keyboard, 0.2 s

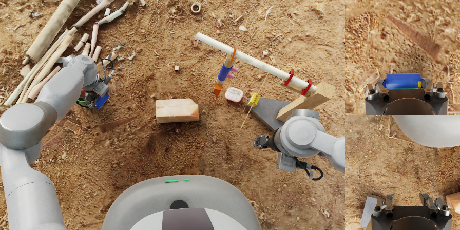R 297 951 147, 1 100 7, -98 0 19, 54. L -300 1194 381, -1 100 -2, -56 -3 -83, 71. Camera 1255, 0 97 26, 100 0 0

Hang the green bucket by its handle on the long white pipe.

L> d1 x41
